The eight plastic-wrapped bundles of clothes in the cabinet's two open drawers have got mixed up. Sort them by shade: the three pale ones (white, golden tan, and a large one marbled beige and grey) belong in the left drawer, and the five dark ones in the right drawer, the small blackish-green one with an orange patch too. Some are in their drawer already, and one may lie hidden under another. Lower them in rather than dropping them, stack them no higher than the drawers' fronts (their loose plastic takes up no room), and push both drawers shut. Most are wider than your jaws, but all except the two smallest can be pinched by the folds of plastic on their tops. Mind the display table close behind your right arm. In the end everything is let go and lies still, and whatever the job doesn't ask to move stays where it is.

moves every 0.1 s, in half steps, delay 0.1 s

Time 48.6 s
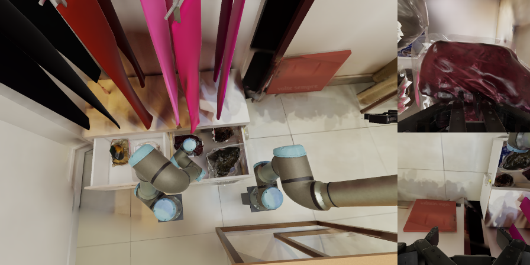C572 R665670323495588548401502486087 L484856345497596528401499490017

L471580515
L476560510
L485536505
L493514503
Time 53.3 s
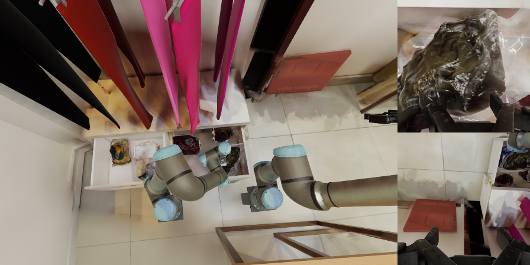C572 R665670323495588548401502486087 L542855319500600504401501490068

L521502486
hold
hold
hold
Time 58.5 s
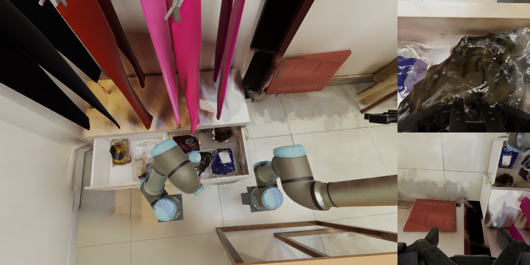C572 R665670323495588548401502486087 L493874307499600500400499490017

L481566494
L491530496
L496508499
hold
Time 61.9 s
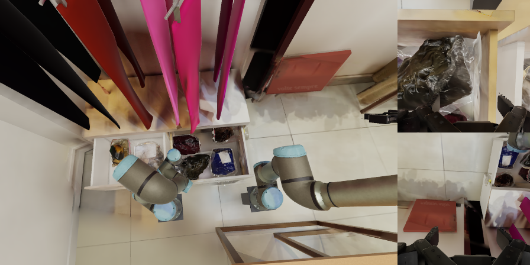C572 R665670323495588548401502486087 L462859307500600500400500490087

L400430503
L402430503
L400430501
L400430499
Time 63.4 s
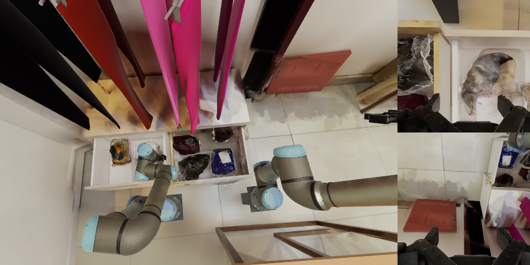C572 R665670323495588548401502486087 L427836310500600500400500490087

L405504602
L372516612
L342534612
L313556602
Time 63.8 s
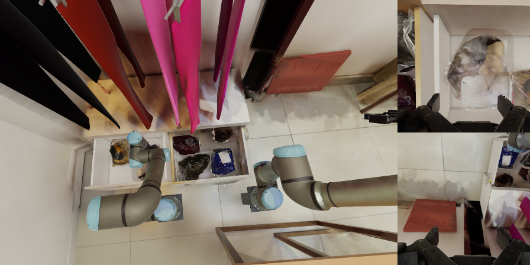C572 R665670323495588548401502486087 L409837328500600500400500490087

L288576585
L273594558
L270608529
L280616502
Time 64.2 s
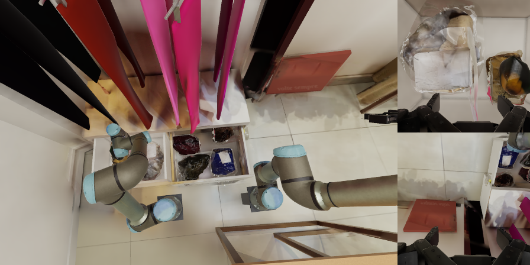C572 R665670323495588548401502486087 L371851342500600500400500490087

L300614482
L331602467
L373582463
L422552473
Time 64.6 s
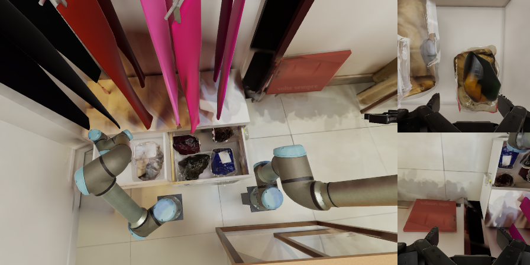C572 R665670323495588548401502486087 L337871339500600500400500490087

L466524487
L491506496
hold
hold
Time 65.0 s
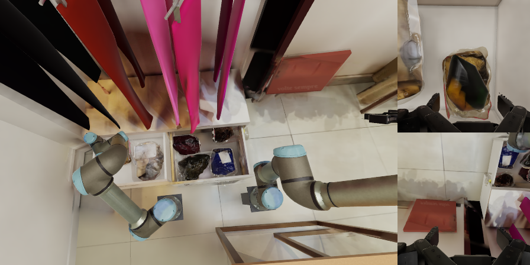C572 R665670323495588548401502486087 L330875337500600500400500490087

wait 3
L504528489500488502500
L517576463500464502500
L526596450500454500500
L519564465500470498500
L506520489500492498500
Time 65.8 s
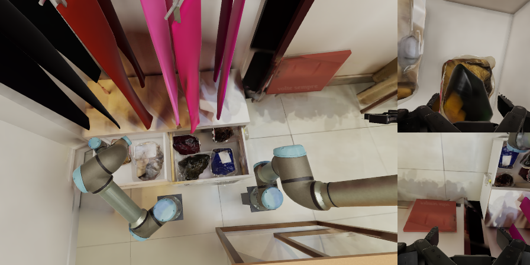C572 R665670323495588548401502486087 L332887331500600500404500471087

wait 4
L502502498
L502504498
L502506498
L500506498
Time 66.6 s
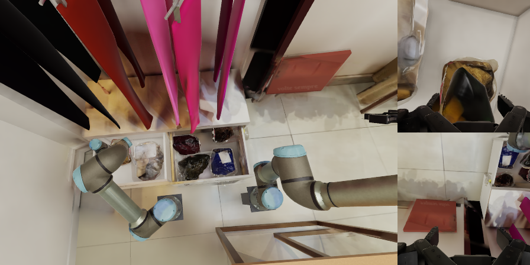C572 R665670323495588548401502486087 L333888330500600500405500470087

L501506496
L501506496
L502506498
L502506498
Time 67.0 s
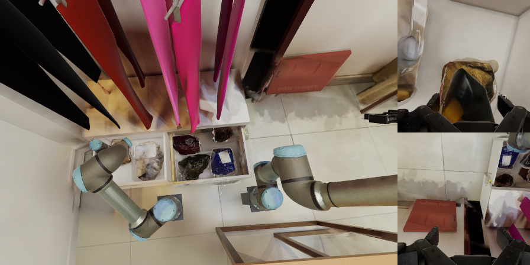C572 R665670323495588548401502486087 L333889330500600500405500470087

L503506496
L503504496
L502504498
L500506498
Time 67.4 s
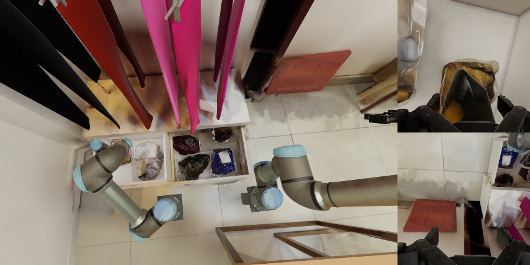C572 R665670323495588548401502486087 L333890330500600500405500470087

L500506500
L500506500
L500504502
L500506500
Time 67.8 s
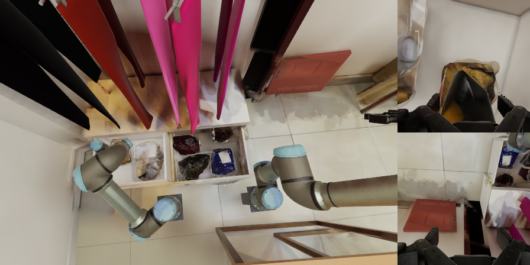C572 R665670323495588548401502486087 L333891329500600500405500470087

L500506500
L500506502
L500506502
L500504502
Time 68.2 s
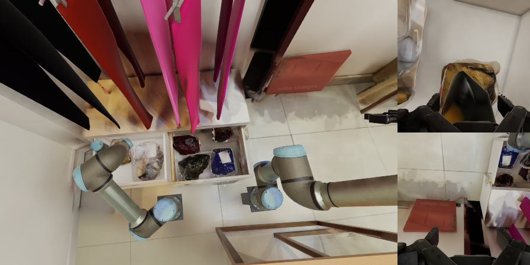C572 R665670323495588548401502486087 L333892329500600500405500470087

L500504500
L500504502
L500506500
L500506502
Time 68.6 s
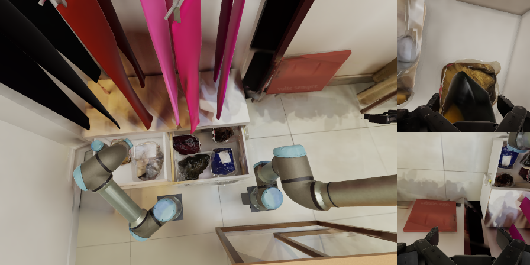C572 R665670323495588548401502486087 L333893329500600500405500470087

hold
L500504502
L500504502
L500504502
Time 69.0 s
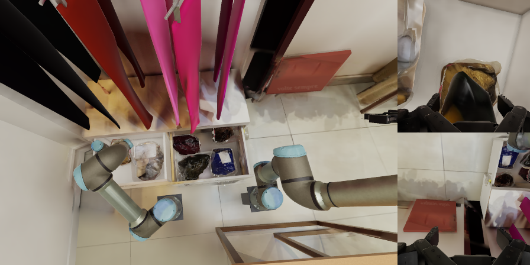C572 R665670323495588548401502486087 L333894329500600500405500470087

L500504500
L500504500
L500506500
L500506500
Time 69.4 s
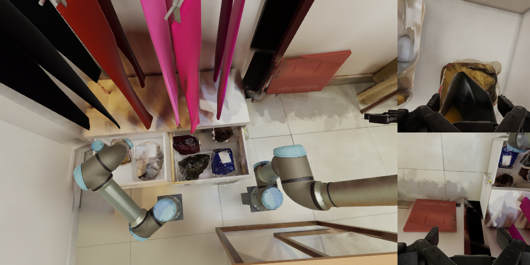C572 R665670323495588548401502486087 L333895329500600500405500470087

L500504502
L500502502
L500504502
L500506502
L500506502
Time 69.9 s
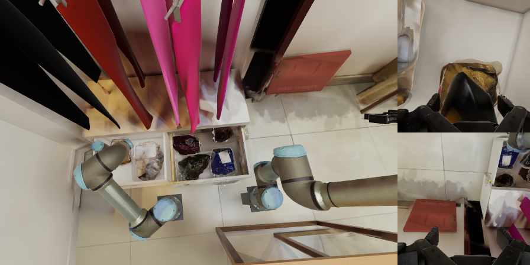C572 R665670323495588548401502486087 L333896329500600500405500470087

L500504502
L500504500
L500506500
hold
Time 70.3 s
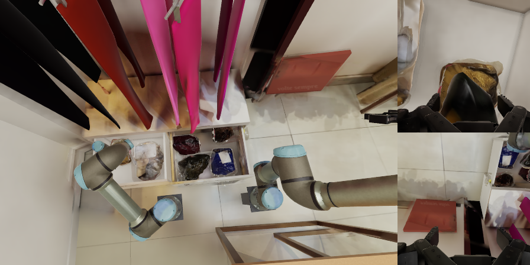C572 R665670323495588548401502486087 L333897329500600500405500470087

L500504502
L500502502
L500504502
L500506502
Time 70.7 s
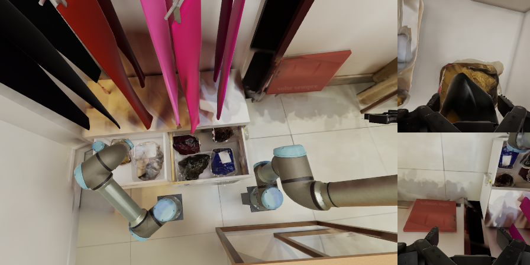C572 R665670323495588548401502486087 L333898329500600500405500470087

L500506500
L500506502
L500504500
L500506500
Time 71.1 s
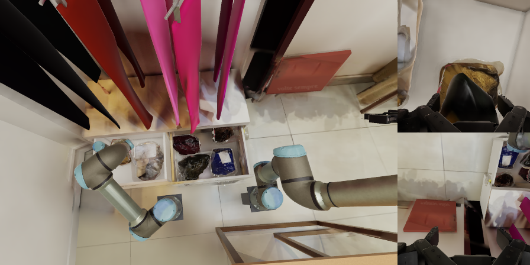C572 R665670323495588548401502486087 L333899329500600500405500470087

L500504502
L500506502
L500504502
L500506500
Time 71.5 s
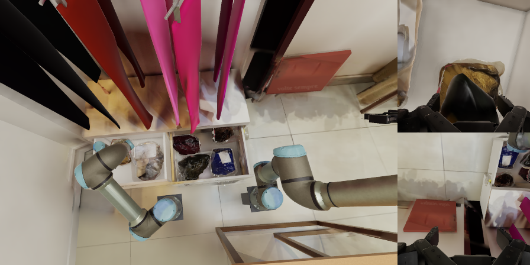C572 R665670323495588548401502486087 L333900329500600500405500470087

hold
hold
hold
hold
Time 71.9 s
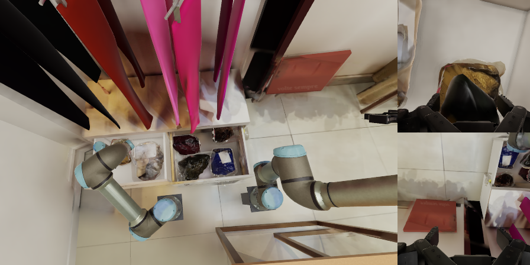C572 R665670323495588548401502486087 L333900329500600500405500470087

hold
L500500502500500500472
L500500502500500500472
L500500500500500500473
L502500498500500500487
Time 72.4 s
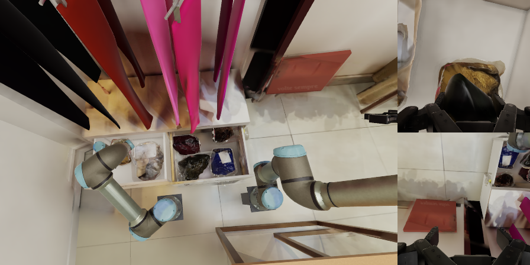C572 R665670323495588548401502486087 L333900330500600500405500470073

L502500498500500500487
L502500498500500500487
hold
hold
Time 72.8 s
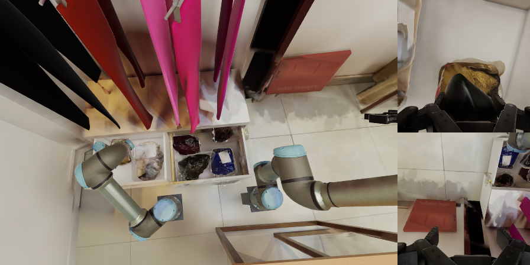C572 R665670323495588548401502486087 L333900330500600500405500470073

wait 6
L502476500
L502454500
L500458500
L500480500
hold
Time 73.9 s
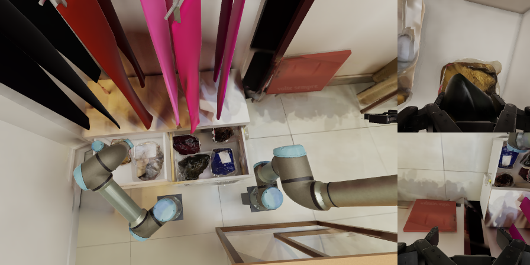C572 R665670323495588548401502486087 L333895329500600500405500470073

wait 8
L515476497
L528454493
L551426488
L562418484
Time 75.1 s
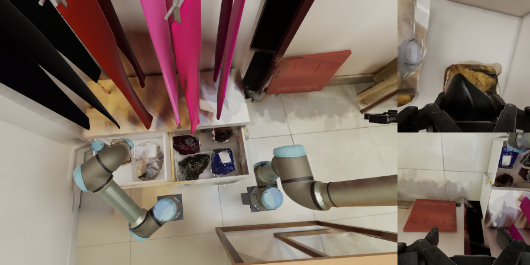C572 R665670323495588548401502486087 L336889328500600500405500470073

L577410480
L583410481
L591414481
L594418479
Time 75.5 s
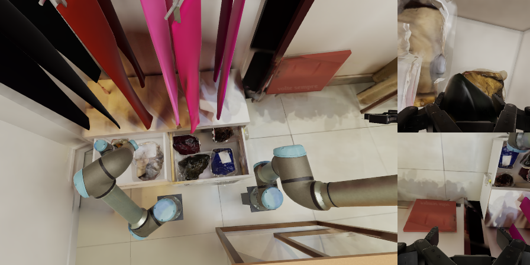C572 R665670323495588548401502486087 L350874325500600500405500470073

L598426478
L602428479
L606434478
L606436478
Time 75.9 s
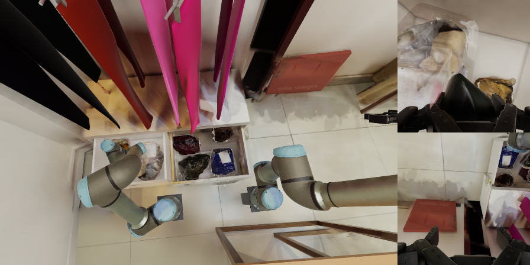C572 R665670323495588548401502486087 L368860321500600500405500470073

L578456485
L551470491
L528484493
L528484493
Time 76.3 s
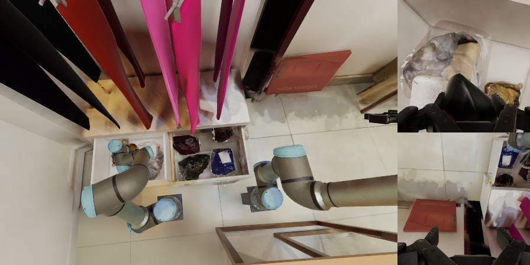C572 R665670323495588548401502486087 L381852318500600500405500470073

L528486493
L529486496
L530484494
L525486495
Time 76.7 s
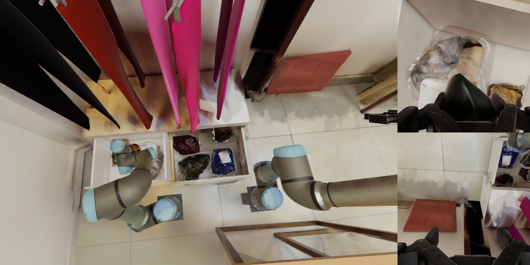C572 R665670323495588548401502486087 L386849317500600500405500470073

L523488494
L521490496
L521490496
L517490495
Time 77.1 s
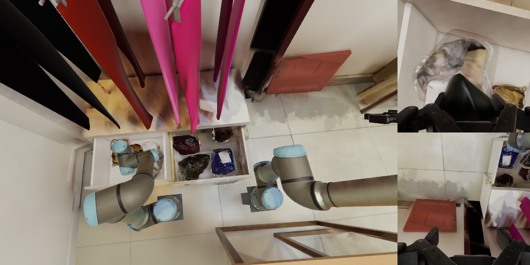C572 R665670323495588548401502486087 L390846316500600500405500470073

L515492495
L515492497
L515494497
L513494498
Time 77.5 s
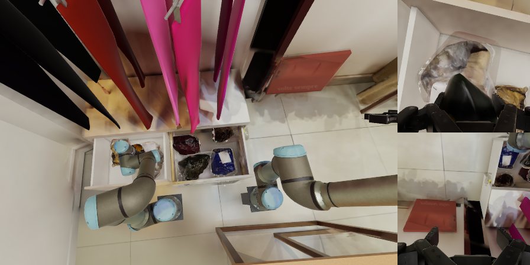C572 R665670323495588548401502486087 L393845316500600500405500470073

L511496498
L509496498
L509496498
L509496498
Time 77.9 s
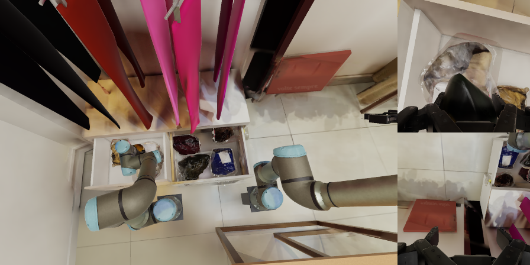C572 R665670323495588548401502486087 L395844315500600500405500470073

L509498498
L507498497
L506498499
L506498499
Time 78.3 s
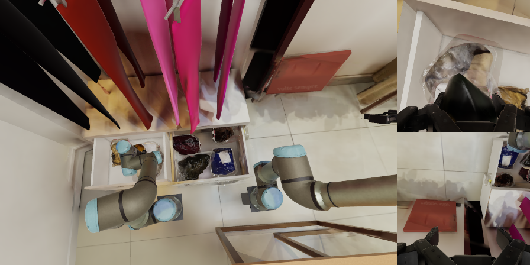C572 R665670323495588548401502486087 L396843315500600500405500470073

L506498499
L505498497
L504498499
L504500499
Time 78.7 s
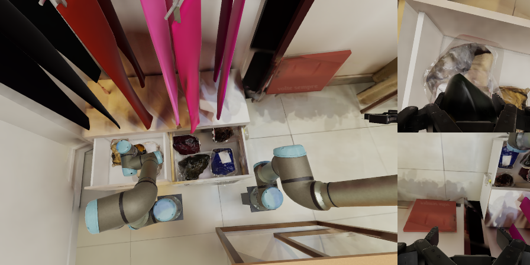C572 R665670323495588548401502486087 L397842315500600500405500470073

L506500499
L507498497
L506498499
L504498499
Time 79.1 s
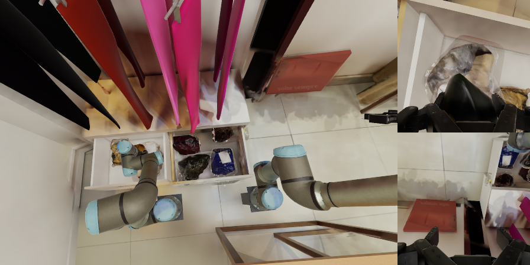C572 R665670323495588548401502486087 L398842315500600500405500470073

L504500499
hold
hold
hold
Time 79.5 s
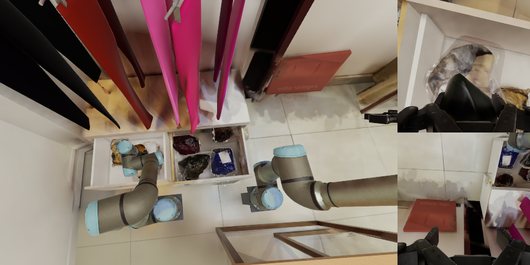C572 R665670323495588548401502486087 L399842315500600500405500470073

hold
L505502505498502500490
L521504516498510500490
L546506537500522500490
L575510555500536500490
L603514569500548500490
L630518576500556500490
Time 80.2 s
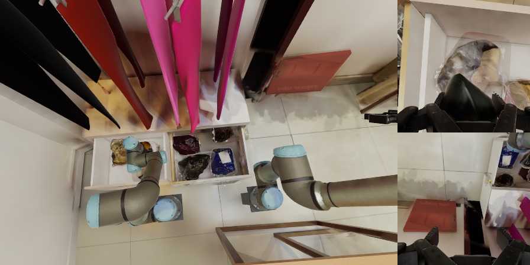C572 R665670323495588548401502486087 L408843321500600500401500485073

L655522575502564500490
L676524569502570500490
L697526556500576500490
L712528539500580500490
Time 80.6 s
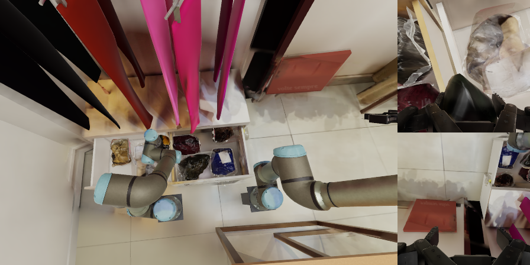C572 R665670323495588548401502486087 L436847334500600500403500526073

L723530519500582500490
L725530497500584500490
L723530476500582500490
L714530456500580500490
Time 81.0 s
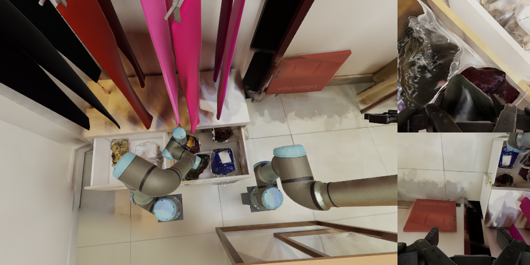C572 R665670323495588548401502486087 L476852336500600500429500570073

L701530439500574500490
L681526427500570500490
L658524421500564500490
L633522422500556500490
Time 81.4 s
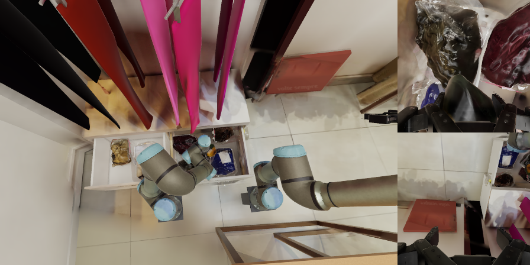C572 R665670323495588548401502486087 L512858325500600500468500595073

L607520431500544500490
L578514446500532500490
L545508466500520500490
L521504486500510498490
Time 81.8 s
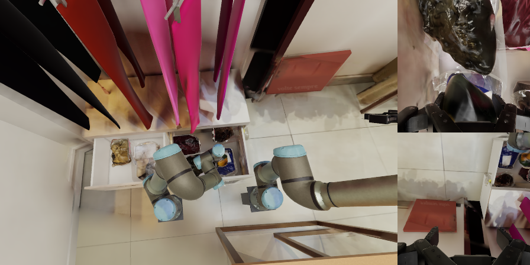C572 R665670323495588548401502486087 L530861313499600500494500600073

L507502497
hold
hold
hold
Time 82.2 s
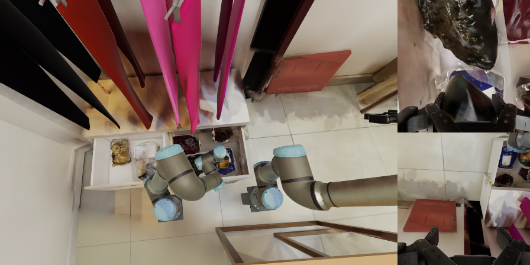C572 R665670323495588548401502486087 L531861312500600500497500600073

L505514505
L519550520
L536598537
L540640548
L532658545
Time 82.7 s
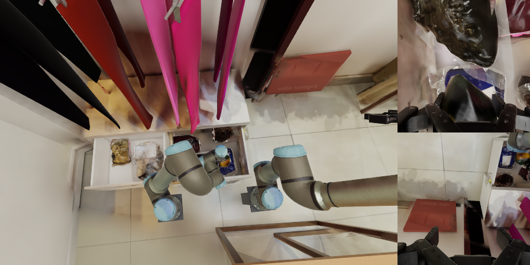C572 R665670323495588548401502486087 L535872316500600500497500600073

L517650536
L508606522
L502550511
L501512504
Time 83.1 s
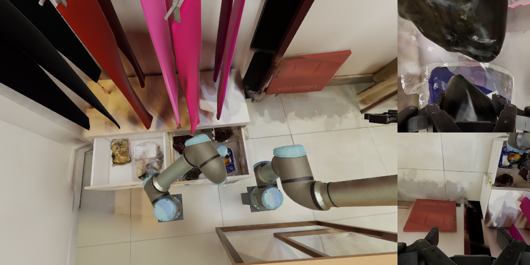C572 R665670323495588548401502486087 L538896322500600500497500600073

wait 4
L500502500
L500504500
L500506500
L500506500
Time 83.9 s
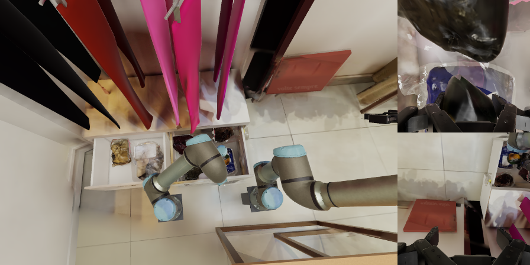C572 R665670323495588548401502486087 L538897322500600500497500600073

hold
L500504500
hold
L500506500
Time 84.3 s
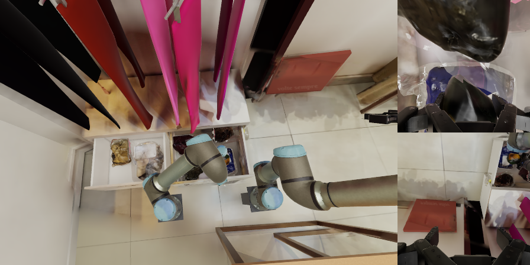C572 R665670323495588548401502486087 L538898322500600500497500600073

hold
L500504500
hold
hold
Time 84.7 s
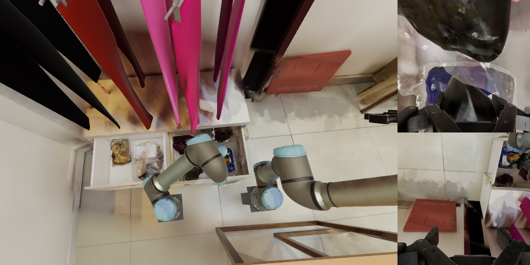C572 R665670323495588548401502486087 L538898322500600500497500600073

L498498500
L498496500
L498494500
L498494500
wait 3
